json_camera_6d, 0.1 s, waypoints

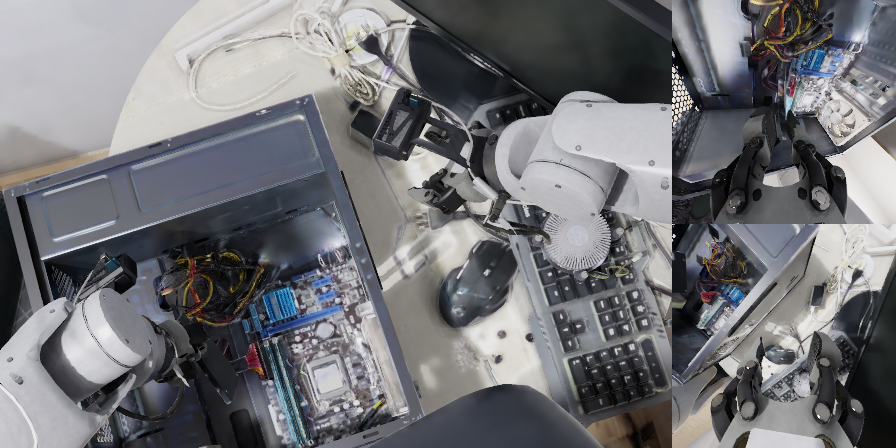R 104 -61 1063, -49 1 87, 43 -87 25, 61. L -167 150 1098, 26 14 96, 81 -57 -14, 7. Camera 1277, 0 -22 -97
{"right": {"position": [0.104, -0.061, 1.063], "rotation": [-0.758, -0.500, -0.419, 0.434, -0.866, 0.247], "gripper": 0.061}, "left": {"position": [-0.167, 0.150, 1.098], "rotation": [-0.523, -0.813, 0.257, 0.813, -0.566, -0.136], "gripper": 0.007}}

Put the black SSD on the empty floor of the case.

{"right": {"position": [0.031, -0.071, 1.057], "rotation": [-0.751, -0.427, -0.504, 0.352, -0.904, 0.242], "gripper": 0.035}, "left": {"position": [-0.207, 0.172, 1.116], "rotation": [-0.342, -0.872, 0.351, 0.906, -0.405, -0.122], "gripper": 0.000}}
